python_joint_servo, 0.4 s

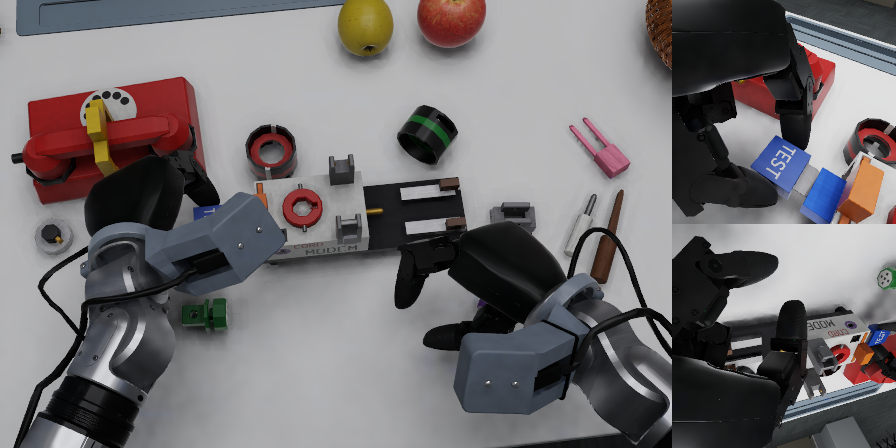R joints -4 -43 35 -14 -16 3 2, 214 -56 78, -17 57 -80, 83 52 19, 27, tips 4 66 127, 3 100 122, -41 42 60. L joints -18 32 -28 4 24 36 1, 327 124 46, 4 -41 -91, -100 -1 -4, 31, tips 5 -64 119, 1 -109 126, -40 -49 61. Camera 54 30 776, 34 -3 -94, -8 -100 0
right.servo_j([-0.069, -0.751, 0.609, -0.244, -0.287, 0.051, 0.031])
right.gripper.move(0.027)
right.move_thumb(0.004, 0.066, 0.127)
right.move_index(0.003, 0.100, 0.122)
right.move_middle(-0.041, 0.042, 0.060)
left.servo_j([-0.314, 0.563, -0.482, 0.064, 0.418, 0.620, 0.015])
left.gripper.move(0.031)
left.move_thumb(0.005, -0.064, 0.119)
left.move_index(0.001, -0.109, 0.126)
left.move_middle(-0.040, -0.049, 0.061)

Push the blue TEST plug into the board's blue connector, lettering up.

right.gripper.move(0.032)
right.move_thumb(0.004, 0.067, 0.127)
left.servo_j([-0.312, 0.560, -0.485, 0.063, 0.415, 0.610, 0.012])
left.gripper.move(0.016)
